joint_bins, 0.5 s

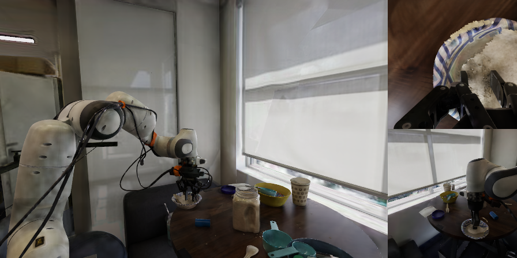R joints 17 10 10 -113 -4 124 -15, 535 255 38, 2 0 -100, -70 71 -1, 34. Camera 154 -572 460, 44 89 -8, 90 -44 -1

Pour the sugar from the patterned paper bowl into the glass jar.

114 123 117 150 130 103 102 70
